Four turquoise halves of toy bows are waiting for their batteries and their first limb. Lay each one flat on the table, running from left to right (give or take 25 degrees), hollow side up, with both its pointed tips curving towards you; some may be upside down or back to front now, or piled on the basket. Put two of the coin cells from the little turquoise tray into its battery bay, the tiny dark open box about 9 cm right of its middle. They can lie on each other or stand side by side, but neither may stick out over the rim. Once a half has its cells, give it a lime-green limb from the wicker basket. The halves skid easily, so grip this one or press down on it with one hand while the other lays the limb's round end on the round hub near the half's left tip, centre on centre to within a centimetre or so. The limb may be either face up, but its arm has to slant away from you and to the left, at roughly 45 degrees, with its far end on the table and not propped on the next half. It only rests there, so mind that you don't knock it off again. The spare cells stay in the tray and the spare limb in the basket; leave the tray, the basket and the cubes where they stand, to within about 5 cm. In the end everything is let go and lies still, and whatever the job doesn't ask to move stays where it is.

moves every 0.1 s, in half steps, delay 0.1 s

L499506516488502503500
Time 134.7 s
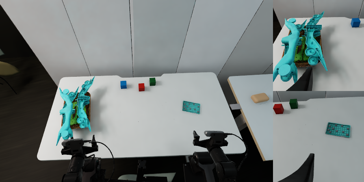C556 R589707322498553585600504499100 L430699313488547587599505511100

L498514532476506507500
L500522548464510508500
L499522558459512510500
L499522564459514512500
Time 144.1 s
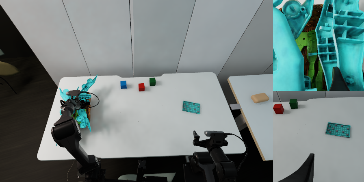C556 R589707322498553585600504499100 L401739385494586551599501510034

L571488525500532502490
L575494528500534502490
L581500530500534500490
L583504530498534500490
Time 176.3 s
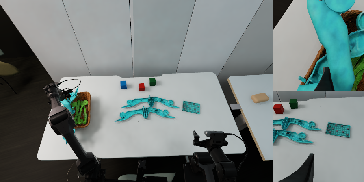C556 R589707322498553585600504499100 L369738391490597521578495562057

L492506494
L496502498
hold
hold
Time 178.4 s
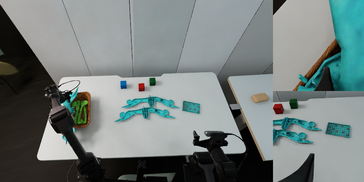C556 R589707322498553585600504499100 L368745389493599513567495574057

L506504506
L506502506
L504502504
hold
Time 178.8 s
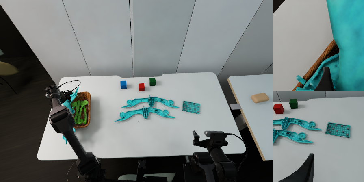C556 R589707322498553585600504499100 L369746390492599514568495574057

hold
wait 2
L496494500
L494488500
L494488500
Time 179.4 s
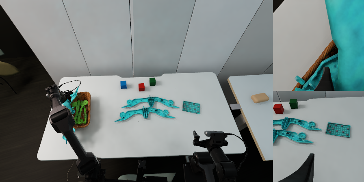C556 R589707322498553585600504499100 L369746390492599514568495573057

L492484498
L492482496
L492486494
L494490494
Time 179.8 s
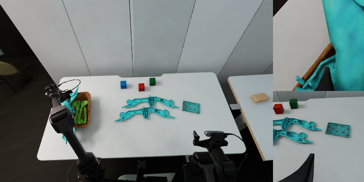C556 R589707322498553585600504499100 L368744391492599515568495573057

L496496494
L496496494
L496496494
L496496494
L496496496
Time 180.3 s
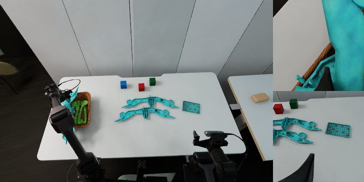C556 R589707322498553585600504499100 L368744391492599514568495573057

L496496498
hold
hold
hold
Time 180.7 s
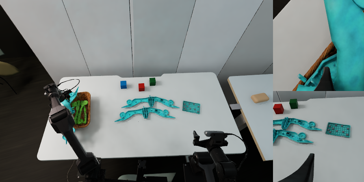C556 R589707322498553585600504499100 L368743390492599514568495574057

L500502500500500498460
L500502500500500498460
L500502500500500500460
L500500500500500500466
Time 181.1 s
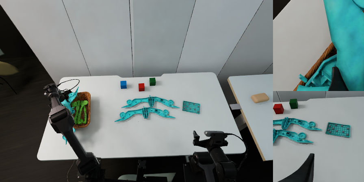C556 R589707322498553585600504499100 L367743390492599514568495573035

L500500500500498500466
L502502500500498500466
L502502500500500500518
L500500500500500500518
L502506500500500500515
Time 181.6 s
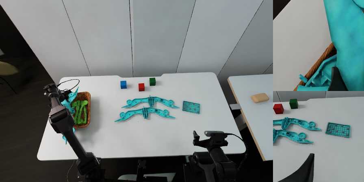C556 R589707322498553585600504499100 L367743390492599514568495573036

L502512500
L502514500
L500516502
L500518504
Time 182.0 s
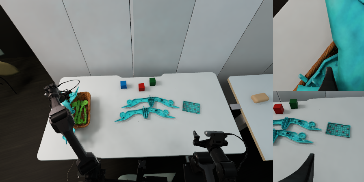C556 R589707322498553585600504499100 L368744390493599513568495573051

L500516504
L500512504
L500506504
L500504504
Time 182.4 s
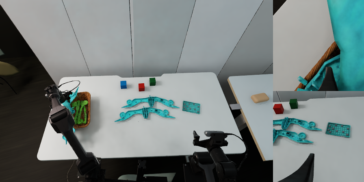C556 R589707322498553585600504499100 L368746390493599513568495573051

L500502504
hold
hold
L500502502500500500460
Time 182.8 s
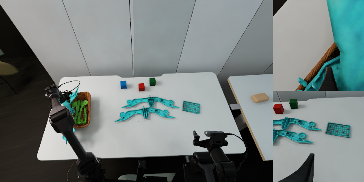C556 R589707322498553585600504499100 L367746390492599513568495573051

L500502500500500500460
L500500500500500500461
L500500500500500500461
L500500500500500500461
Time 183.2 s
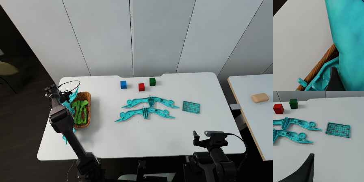C556 R589707322498553585600504499100 L367746390492599514568495573040

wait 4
L500480500502498500490
L500458500504496502490
R500506510490502504500 L516434501508502500490
R499512520480504507500 L530412501512506501490
R499512522478506507500 L532416504512508499490
R499510528478506507500 L552426505512516495490
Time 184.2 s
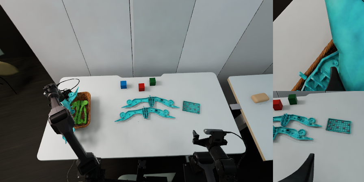C556 R589708323498557582600505498100 L368741390491598516567494574040

R498510532476508507500 L570434507512524491490
R496512534474508509500 L580436506514528491490
R496514534471510511500 L584432506516530491490
R494518536471508511500 L584430506518530491490
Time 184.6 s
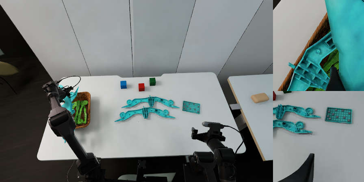C556 R589712328500571570599508492100 L377730391497597525575486565040

R494518536473508511500 L582432506518530491490
R484516533475506513462 L584432504518530491490
R472512533475506517462 L586432500518530491490
R468508531477506517476 L584434498518530493490
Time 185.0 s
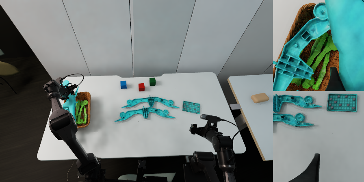C556 R587715332496582558598514487076 L388720392505594534582477552040

R459502528481504521495 L584432494520530493490
R449498524485500525500 L584432492522532493490
R439494521487498529500 L583434490520530493490
R431492519486496531500 L583434488522530493490
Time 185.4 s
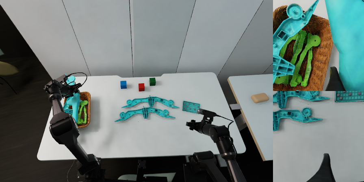C556 R581716336488587548596523482062 L399711391514590542588470536040

R429490517484496531500 L585434486522530493490
R431488515486498531500 L583436486522530493490
R429486515484498531500 L583434482524530495490
R425486512482498531500 L585434478524530495490
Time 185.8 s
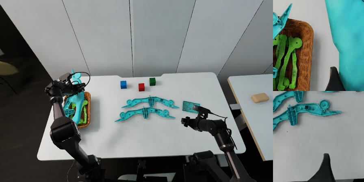C556 R571715338473587540591537482062 L410703390523584550591464520040

R429486513482498531500 L581436478524528495490
R427486511482500531500 L581436476524528495490
R425484510482498531500 L581434474526530495490
R430484509483500529500 L577438474524528495490
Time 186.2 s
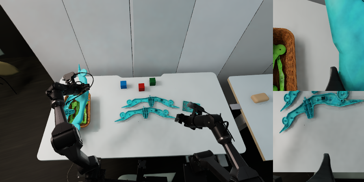C556 R560714340458585532584549478062 L421694386531577556592461503040

R428480509481500529500 L580438470526528495490
R426480508479500529500 L582438466528528495490
R432480507479500527500 L578442466526528497490
R430480507477500527500 L580442466528528497490
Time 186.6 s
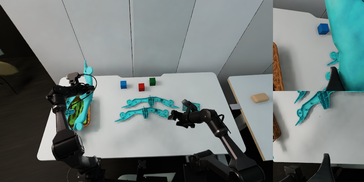C556 R549711341446581522576559472062 L432686382540569561591460486040

R426480504475500529500 L584444464528528497490
R432482503477500525500 L578452468526526497490
R430480503475500527500 L582456470528526497490
R426478502475502527500 L586458470530528497490
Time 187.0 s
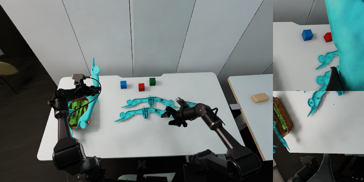C556 R538709342435575512568564464062 L443680377549560563587463468040

R432480503475502525500 L579462474528524497490
R432478501475502523500 L579464472530524497490
R430478503473502523500 L584466468532524498490
R434480501475502523500 L578470470530522499490
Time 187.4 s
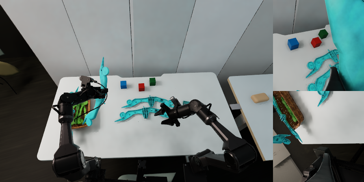C556 R528707342426567503559567454062 L455677373557552564582468452040

R434480503473502523500 L578470464530522497490
R432480503471502523500 L578470458532522498490
R436480503471502521500 L572472457530522497490
R436480501471502521500 L570474451532522496490
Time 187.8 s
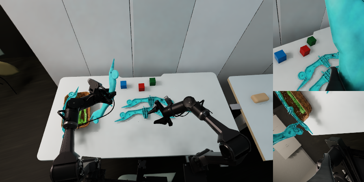C556 R518704343419559495551565444062 L467675367565543563575476439040

R434480499469502521500 L571476445532520496490
R436482499471502519500 L567478445532520496490
R436482499469504519500 L563480439532518496490
R436484501469504519500 L559484433532518496490
